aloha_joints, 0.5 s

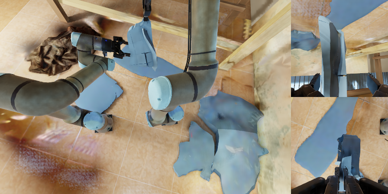R joints 97 -85 46 -52 -90 -82, 431 -91 574, 0 0 -100, -100 1 0, 9. L joints 70 -88 123 -173 -154 40, 422 5 370, 0 -95 -30, 100 -1 1, 88. Camera -113 -10 980, 30 -8 -95, -11 -99 5
[1.221, -1.528, 2.140, -3.023, -2.696, 0.705, 1.00, 1.686, -1.478, 0.809, -0.912, -1.573, -1.435, 0.10]

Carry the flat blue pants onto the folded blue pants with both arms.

[1.221, -1.496, 2.167, -3.073, -2.698, 0.708, 1.00, 1.686, -1.478, 0.809, -0.912, -1.573, -1.435, 0.00]
